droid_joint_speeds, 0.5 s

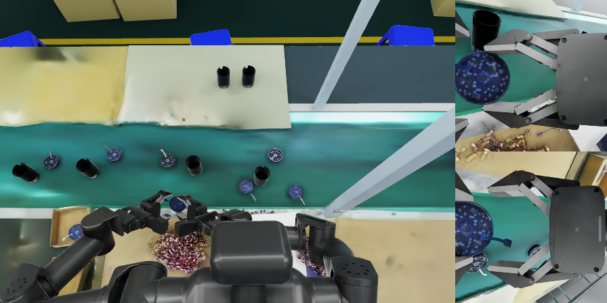R joints -31 -10 87 -100 3 43 -5, 308 234 126, 47 73 -50, 80 -12 59, 61. L joints 36 75 -7 -113 -13 -11 -17, 311 274 129, 43 -56 -70, -80 11 -58, 85. Camera 45 30 1313, 38 2 -92, 1 -100 -2

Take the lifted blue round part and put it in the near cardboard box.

[0.00, 0.00, 0.00, 0.00, 0.00, 0.00, 0.00, 0.57, -0.18, -0.12, -0.14, 0.04, -0.08, 0.01, -0.08, 0.57]
